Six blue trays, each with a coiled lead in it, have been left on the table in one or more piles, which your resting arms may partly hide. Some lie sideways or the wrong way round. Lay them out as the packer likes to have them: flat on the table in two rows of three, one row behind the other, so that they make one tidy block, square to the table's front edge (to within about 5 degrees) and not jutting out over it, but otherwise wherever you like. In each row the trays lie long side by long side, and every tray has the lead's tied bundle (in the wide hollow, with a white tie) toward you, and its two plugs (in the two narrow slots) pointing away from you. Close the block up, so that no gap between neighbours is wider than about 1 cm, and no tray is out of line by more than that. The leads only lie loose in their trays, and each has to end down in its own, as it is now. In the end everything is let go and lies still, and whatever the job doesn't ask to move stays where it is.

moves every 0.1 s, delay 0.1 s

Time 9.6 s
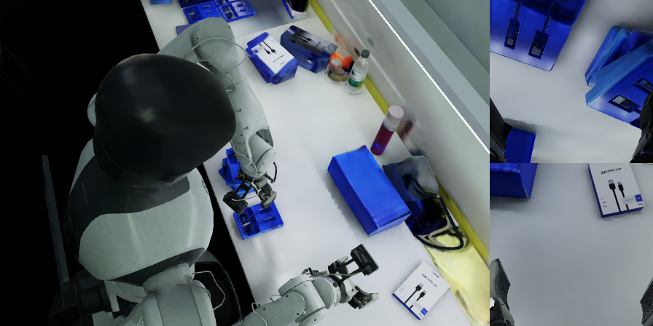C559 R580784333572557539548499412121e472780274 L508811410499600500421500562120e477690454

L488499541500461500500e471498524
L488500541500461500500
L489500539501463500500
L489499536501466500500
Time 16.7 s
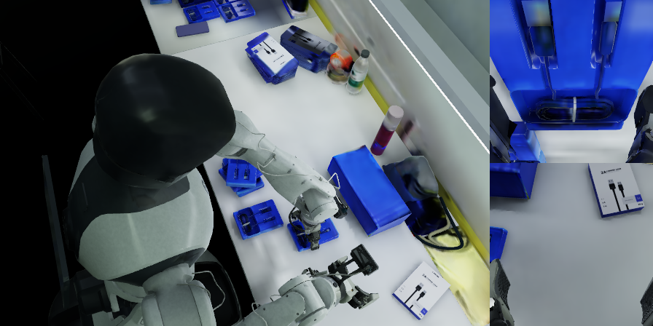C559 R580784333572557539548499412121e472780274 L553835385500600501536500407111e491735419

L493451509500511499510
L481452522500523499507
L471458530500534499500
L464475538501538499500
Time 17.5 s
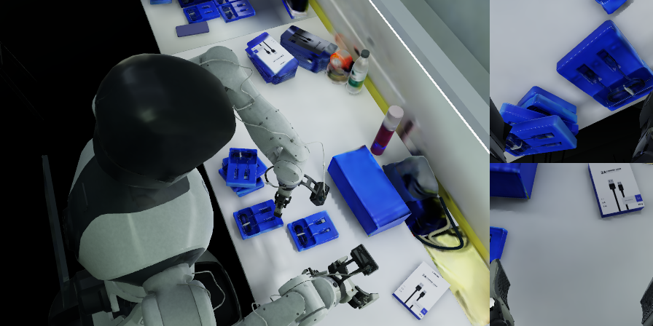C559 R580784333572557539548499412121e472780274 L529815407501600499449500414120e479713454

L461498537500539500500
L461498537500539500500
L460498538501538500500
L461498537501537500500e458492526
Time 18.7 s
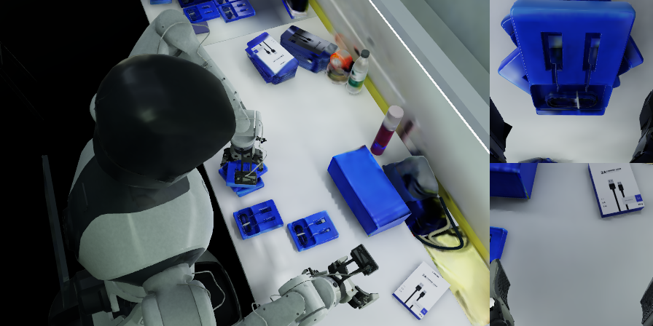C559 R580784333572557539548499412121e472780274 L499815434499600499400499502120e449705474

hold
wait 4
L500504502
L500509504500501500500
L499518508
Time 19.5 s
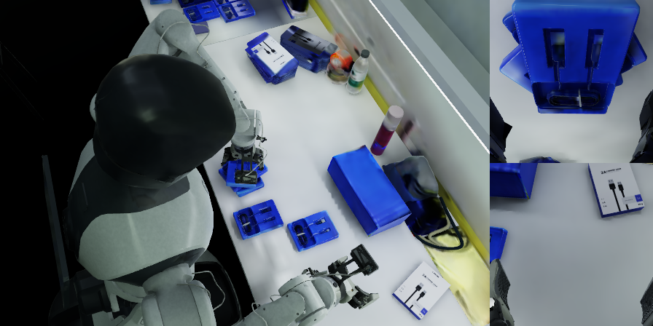C559 R580784333572557539548499412121e472780274 L500816436500600499400500503120e449706474

L498525510500502500500
L498524508
L497520504
L499512501
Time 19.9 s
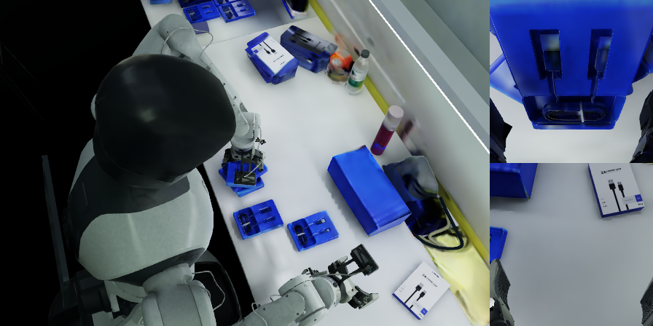C559 R580784333572557539548499412121e472780274 L500823438500600499400501505120e450709473

L498506500
L499503499500500501472
L499502500500500501472e504497499
L499501500499500500482
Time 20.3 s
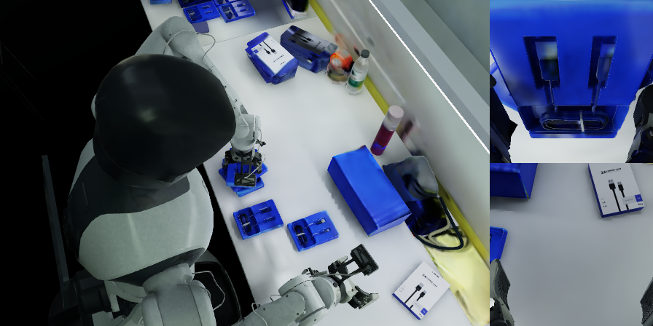C559 R580784333572557539548499412121e472780274 L499826439500600499400500505107e451710473

L499501500500500500489
L499501500500500500490
L500500499500500500490
hold
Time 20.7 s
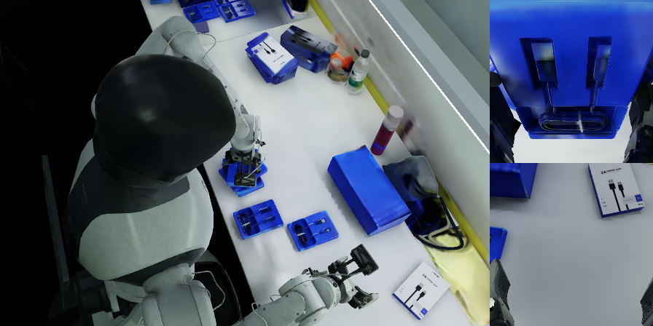C559 R580784333572557539548499412121e472780274 L499826439500600499400500505103e451709473

L500499499
L500498499
L500497500
L500492501
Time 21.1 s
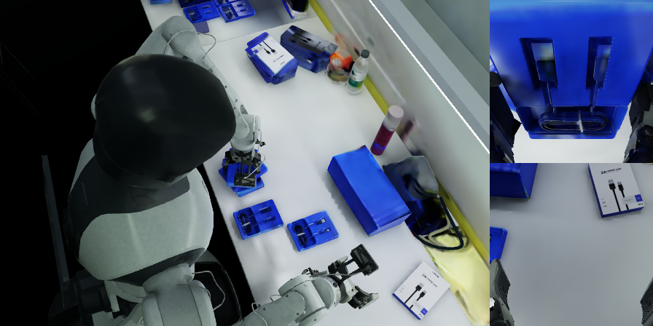C559 R580784333572557539548499412121e472780274 L499826438500600499400500505103e451709473

L501489501
L506489498500495500490e504491499
L511490496500489500490e508493497
L524493493501478499490
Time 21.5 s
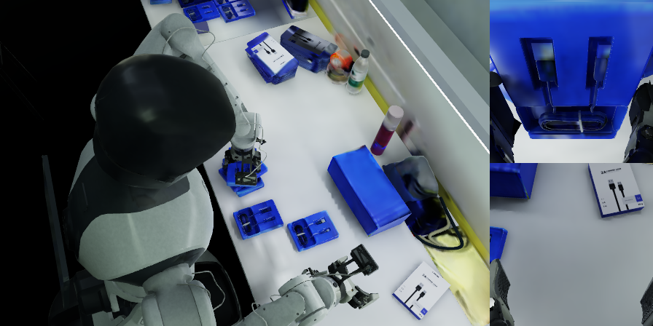C559 R580784333572557539548499412121e472780274 L500822437498600498400498496103e453708472

L533497489501468499490
L537498485501464499490
L537499484501462499490
L538499483500462499490e520519487
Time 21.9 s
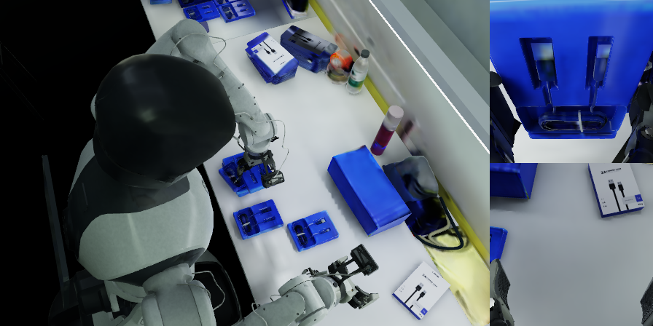C559 R580784333572557539548499412121e472780274 L511821433499600499412499452103e461710468

L537499483500462499490e518522486
L536500483500461499490
L537500482500461499490
L537499483500461499490
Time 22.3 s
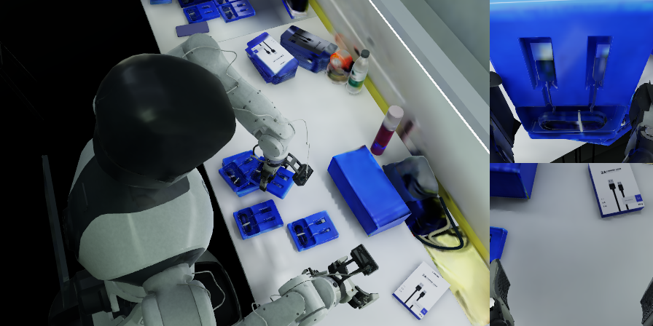C559 R580784333572557539548499412121e472780274 L528821425501600500460500408103e470718461

L537499483500462500490
L536501483500462500490
L536502482500462499490e517525473
L529513486499469499490e512527473
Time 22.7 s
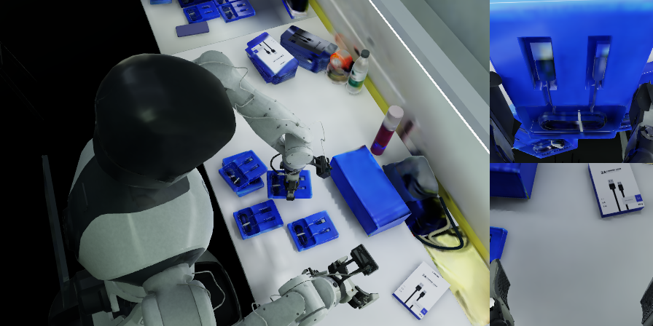C559 R580784333572557539548499412121e472780274 L540822420501600501509501400103e477724453

L521523487498477500490
L511524495500487500490
L505519497500495500490
L501510500
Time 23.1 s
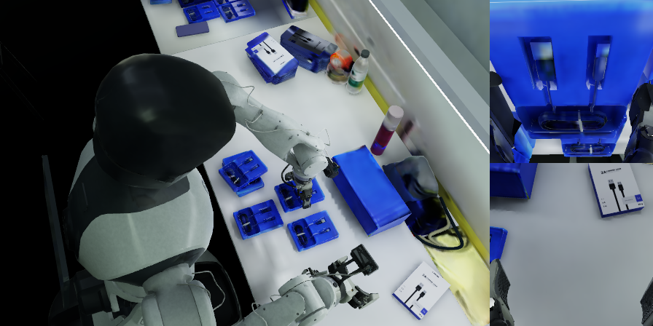C559 R580784333572557539548499412121e472780274 L547830416501600500535500406103e481733444

L501502500
L502499500
L502499500
L502499500
L502499499
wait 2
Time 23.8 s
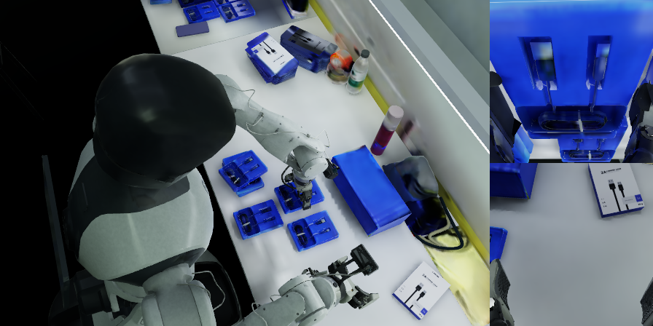C559 R580784333572557539548499412121e472780274 L548831416501600500536500407103e482734442

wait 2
L500503500
L499507500
L498512499
L497516499
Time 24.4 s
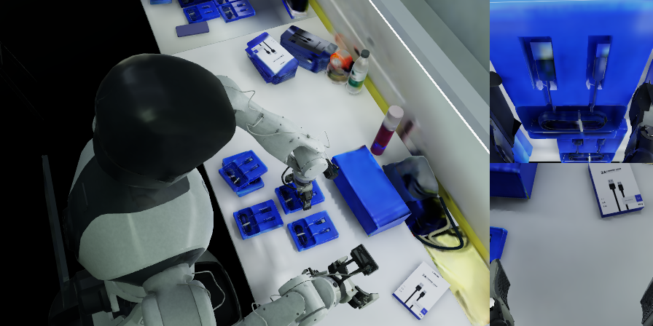C559 R580784333572557539548499412121e472780274 L548833416501600500536500407103e482735442

L494515498
L491512498
L492508498
L494505500
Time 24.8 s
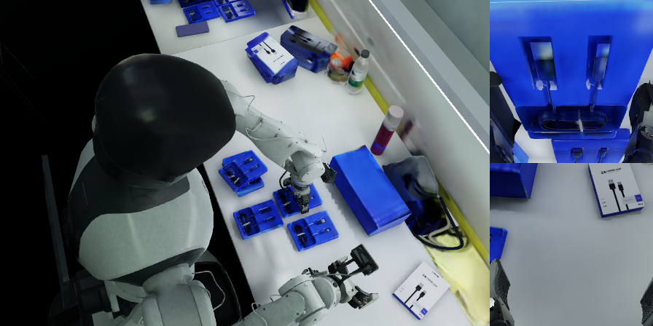C559 R580784333572557539548499412121e472780274 L546838415501600500536500407103e481737441

L497503500
L497503500
L497502500499501500514
L497502500498501500508
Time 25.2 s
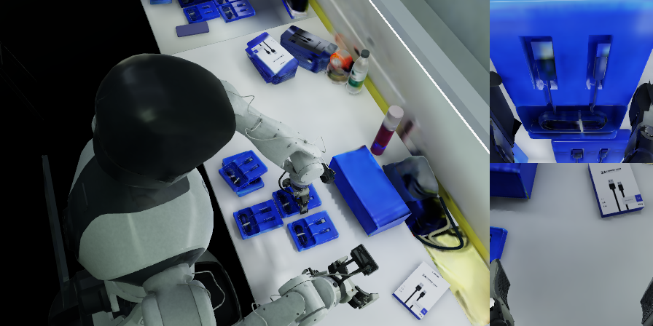C559 R580784333572557539548499412121e472780274 L546838415502600500536499407105e480738442

L497498500491500497505
L499492500484500494500
L501494498489499496500
L503497491496499498500
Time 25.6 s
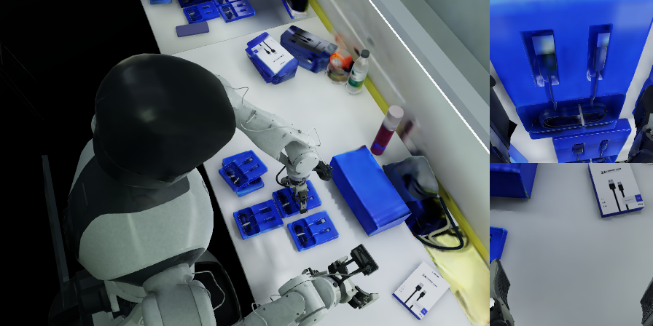C559 R580784333572557539548499412121e472780274 L546836415506599487536485408111e476738446

L506498481
L506499481
L505500486
L503500493
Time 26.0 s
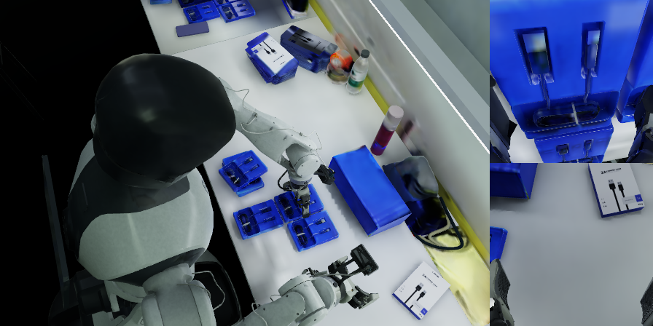C559 R580784333572557539548499412121e472780274 L548836408508599485535483408111e477739445

L501496499
L500492499
L500474500499502500500
L500459501499503500500
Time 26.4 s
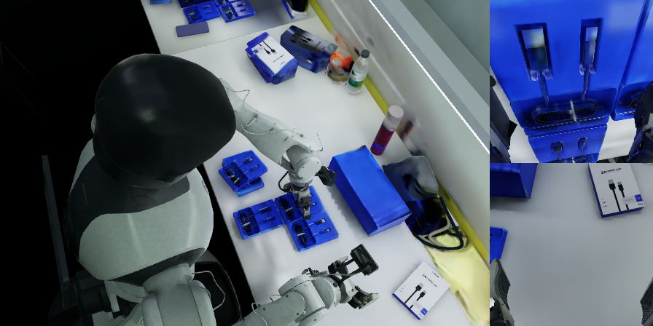C559 R580784333572557539548499412121e472780274 L547832407506599484535483408111e477737446

L496457506501514499509
L488463509501524499509
L480479514502532500506e493483517
L477492517503537500500e492489513
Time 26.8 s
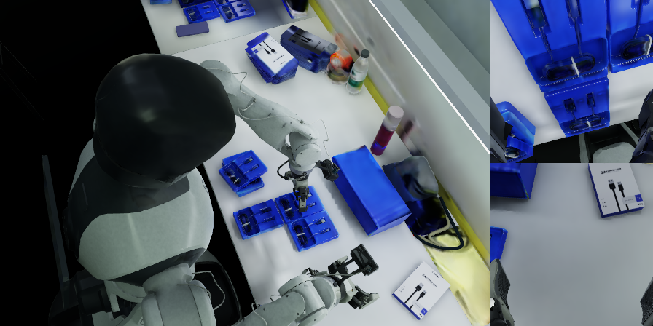C559 R580784333572557539548499412121e472780274 L544819410503599484511484402119e476729452

L474498515502539500500
L475499516503539499500
L474499516503539499500
L473499515502539499500
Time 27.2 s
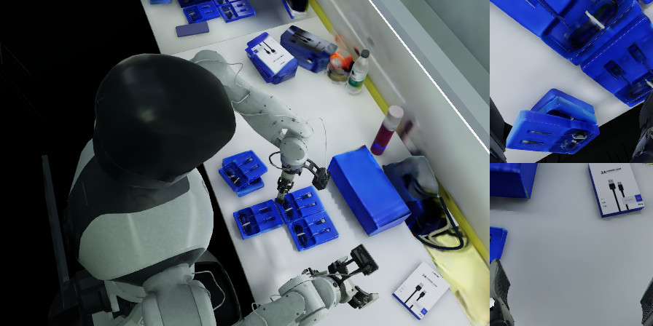C559 R580784333572557539548499412121e472780274 L534818415496599488456487411119e473725457

L474499517502539499500
L474499516502539499500
L474499515502539498500
L473499515501539498500
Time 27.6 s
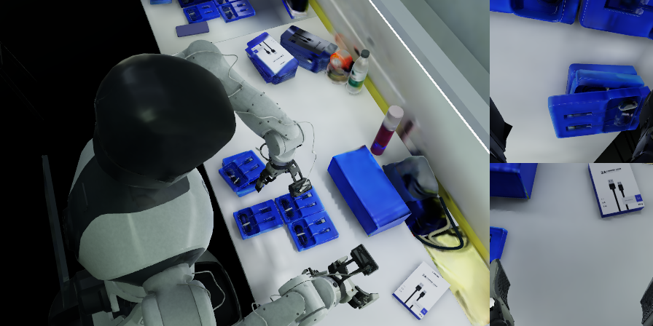C559 R580784333572557539548499412121e472780274 L524818421493600495414491450119e468720462

L472500515500539499500
L473500515500539499500e476497515
L472499514500539498500
L471499512499539498500
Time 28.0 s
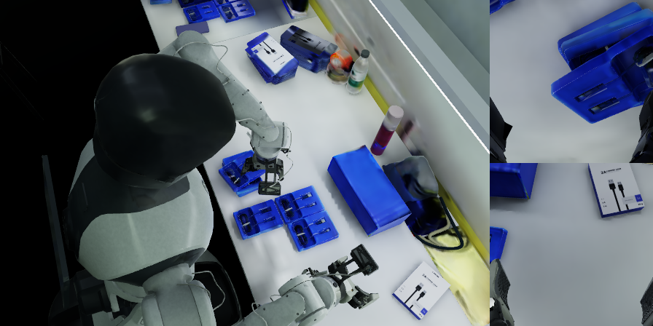C559 R580784333572557539548499412121e472780274 L513818429496600500401496514119e460716468

L471500512499538499500
L471499516500538500500e490464508
L472498518500537500500
L473498516500536500500
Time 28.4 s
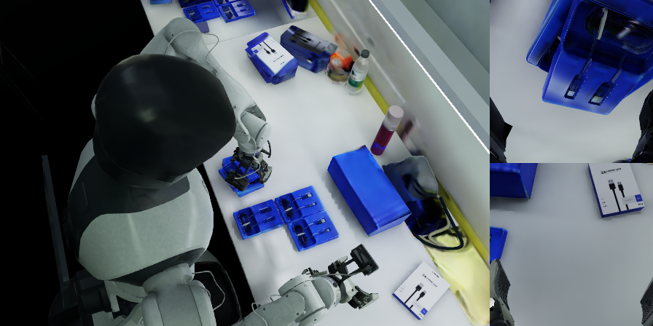C559 R580784333572557539548499412121e472780274 L504818432499600500419499558119e454709471

L479499512500525500500e497472501
L486499508500512501500e503478498
L495498505501505500500
L497499502
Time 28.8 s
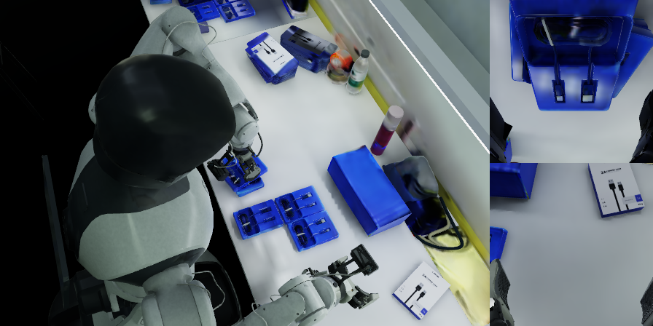C559 R580784333572557539548499412121e472780274 L498818436499600499440500580119e453700472

hold
hold
hold
L501504502
L502509503
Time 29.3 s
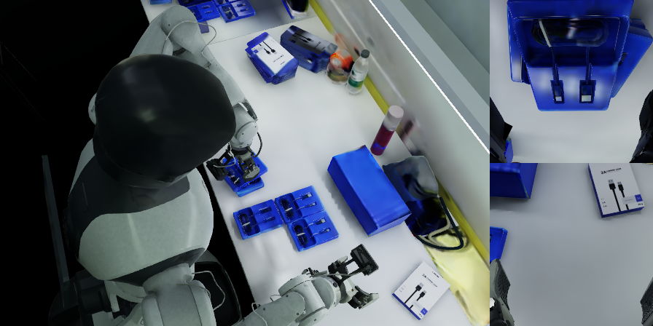C559 R580784333572557539548499412121e472780274 L498818436499600500440500580119e454700472

L505520504
L506527505e521509491
L504525504e520508491
L501520504
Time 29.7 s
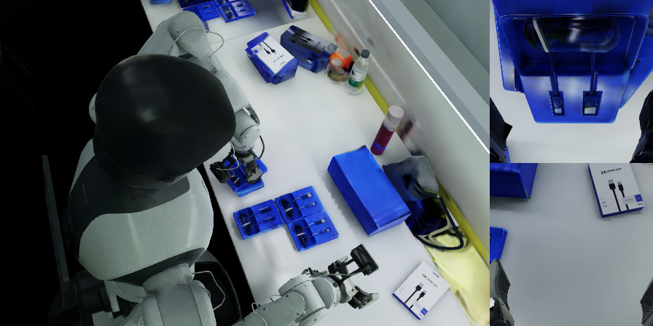C559 R580784333572557539548499412121e472780274 L500827438500600500441500580119e458703470

L499513501
L498507500
L499503499500499501473
L500501500500499501473
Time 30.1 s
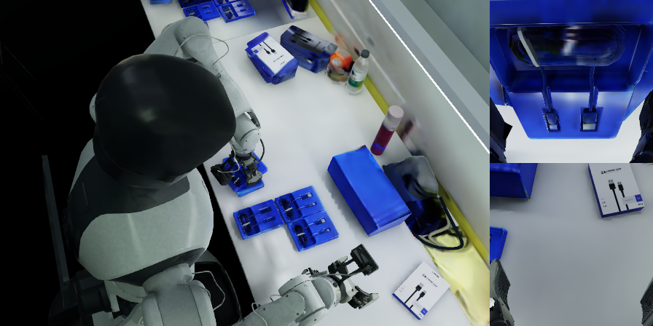C559 R580784333572557539548499412121e472780274 L500830438499600500440499580110e461704469

L500501500500500500482
L500500500500500500488
L500500499500500500488
L500500499500500500488
hold
L500499500
L500498500e504493498
L500497500e505492497
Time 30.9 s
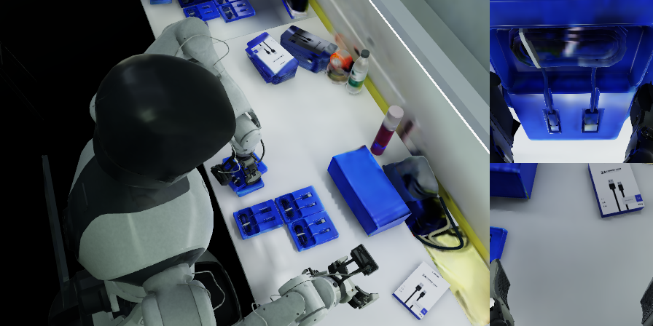C559 R580784333572557539548499412121e472780274 L500830438499600499440500580104e461704468

L501492501
L500489500
L503489492500501500490
L505491483
